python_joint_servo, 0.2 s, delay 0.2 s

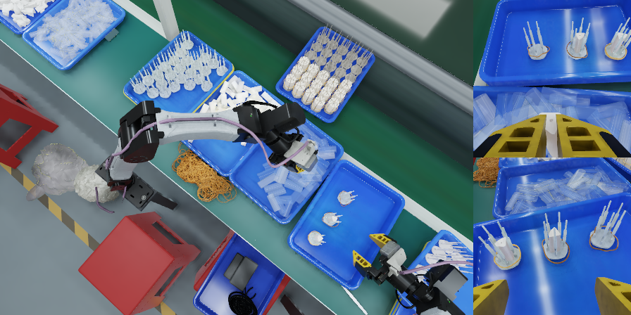R joints -7 91 49 -38 -64 -79, 290 -288 123, 19 88 -43, 98 -22 -1, 62. L joints -40 120 98 -25 35 35, 355 -23 160, 6 -80 -60, -100 -4 -4, 6. Camera 92 3 947, 21 16 -96, 62 -78 0
right.servo_j([-0.129, 1.593, 0.855, -0.661, -1.122, -1.374])
right.gripper.move(0.062)
left.servo_j([-0.704, 2.097, 1.709, -0.440, 0.608, 0.610])
left.gripper.move(0.006)

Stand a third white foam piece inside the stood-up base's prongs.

left.servo_j([-0.762, 2.272, 1.831, -0.044, 0.675, 0.327])
left.gripper.move(0.005)
